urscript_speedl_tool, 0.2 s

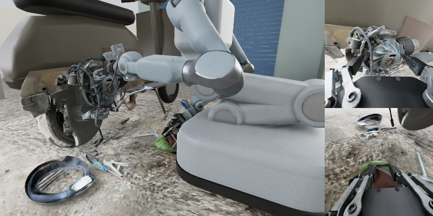R 11 467 1084, -72 59 -36, -49 -8 87, 37. L -297 79 962, -62 17 76, 74 -20 65, 101. Camera 551, 0 26 96, 100 1 0

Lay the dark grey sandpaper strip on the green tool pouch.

speedl(in_tool([-0.007, -0.005, -0.002, 0.00, 0.00, 0.00]), a=5) # right
rq_move(183) # right
speedl(in_tool([0.000, 0.000, 0.000, 0.00, 0.00, 0.00]), a=5) # left
rq_move(0) # left
